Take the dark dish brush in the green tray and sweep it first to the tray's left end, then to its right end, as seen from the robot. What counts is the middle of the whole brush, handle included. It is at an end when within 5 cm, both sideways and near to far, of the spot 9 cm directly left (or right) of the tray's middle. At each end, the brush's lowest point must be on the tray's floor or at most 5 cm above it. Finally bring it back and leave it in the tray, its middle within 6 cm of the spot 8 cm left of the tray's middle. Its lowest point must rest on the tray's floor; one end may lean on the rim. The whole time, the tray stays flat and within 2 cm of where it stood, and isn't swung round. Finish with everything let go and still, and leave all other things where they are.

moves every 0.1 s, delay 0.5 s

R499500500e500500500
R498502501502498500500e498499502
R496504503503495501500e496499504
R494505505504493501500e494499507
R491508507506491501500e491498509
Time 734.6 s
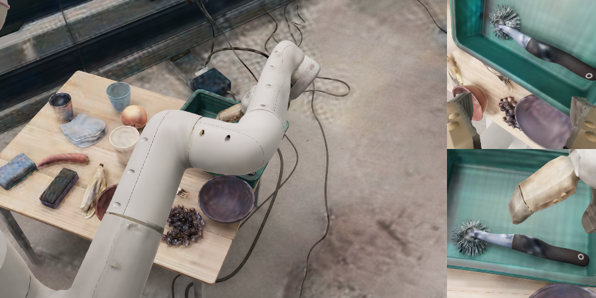C549 R510749469448584486415449511150e491671398

R490510507507489501500e489495509
R489510508508488500500e488495511
R489511510509487500500e486495512
R489509510510486500500e485495513
R490511510511486500500e483494513
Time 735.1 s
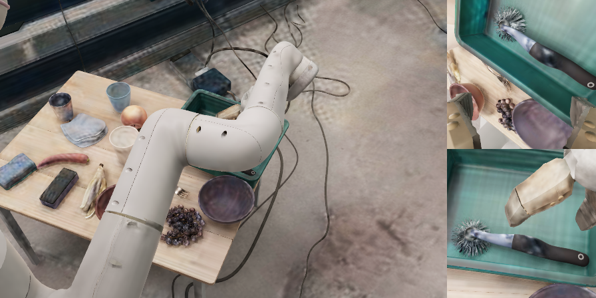C549 R508750470448584487415448501150e489671400

R491511510512486499500e482494514
R493511510512486498500e481494514
R494508511512486497500e480494514
R497507511512486496500e480494513
R498506510512486496500e480495513
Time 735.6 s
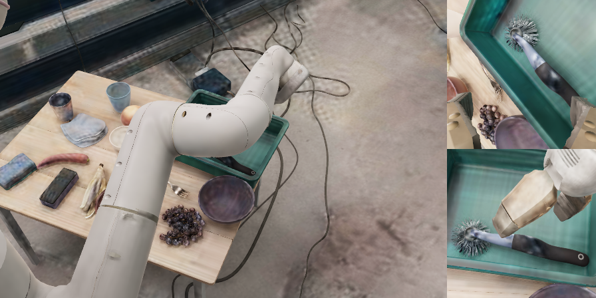C549 R503755475450586490419449471150e483669405

R500506510512487495500e479495512
R502506509511488494500e479494511
R503503509511489493500e480495510
R505501508510490493500e481495509
R505499507509490493500e483496508
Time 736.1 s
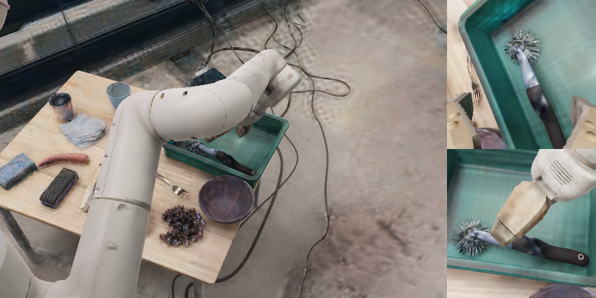C549 R502759481455589499429464440150e474666411

R505499506508491494500e485497507
R505498505506493495500e487497506
R505499504505495495500e489498505
R503500503504496496500e491498504
R501500502502498498500e494498502
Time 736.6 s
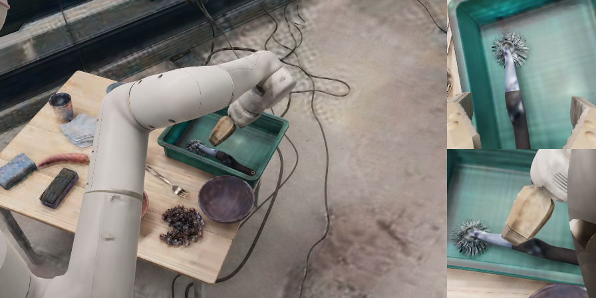C549 R504760485464593509440484422150e466663416

Re497499501
hold
hold
hold
hold
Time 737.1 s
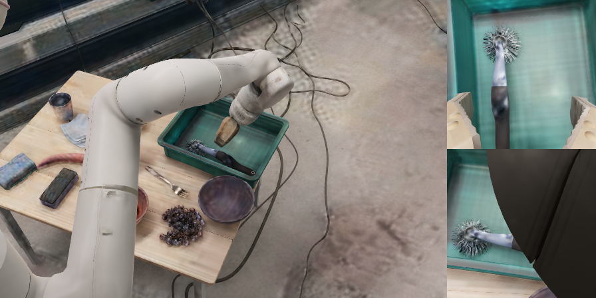C549 R507759487471594516450499413150e460662418

R500502496500500499460
R500503493500499499460
R499504490500498500460
R499508487500498500460
R500512488500499500460
R499514491500499500474
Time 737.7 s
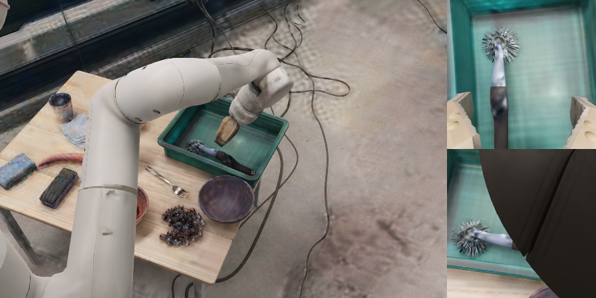C549 R507759488471594516450499413150e459662419

R497517492500500500490
R494520493
R492520495
R493520497
R495520497
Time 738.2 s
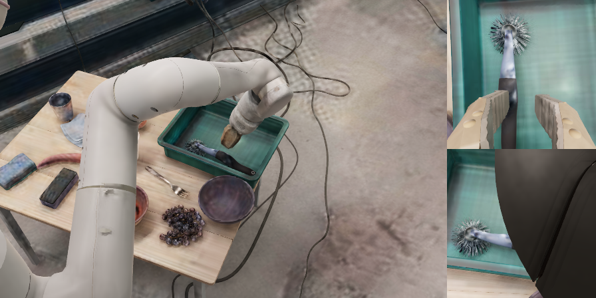C549 R507764482472595515452500412068e459660418

R496520498
R497517499
R498515499
R499511499
R500508499
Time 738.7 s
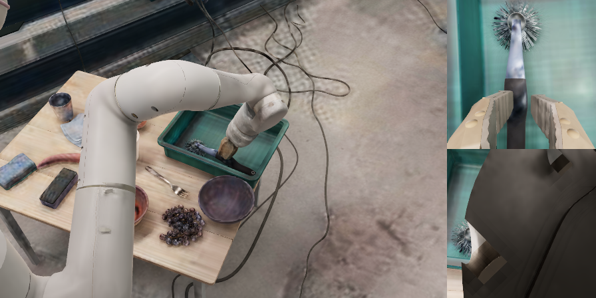C549 R505774479472595516452500412062e459662419

R500504499500500500460
R501501499500500500460
R501500499500500500460
R500500500500500500463
R500500500500500500463
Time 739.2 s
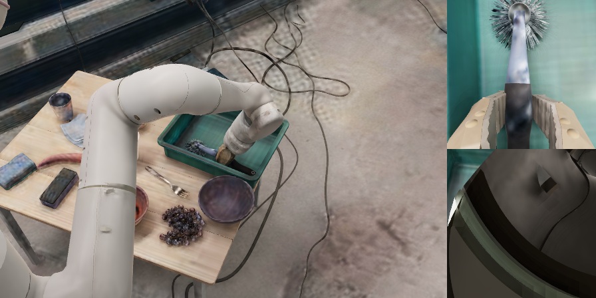C549 R503781479472595515452500412062e459665421

R500500499500500500463
hold
hold
hold
hold
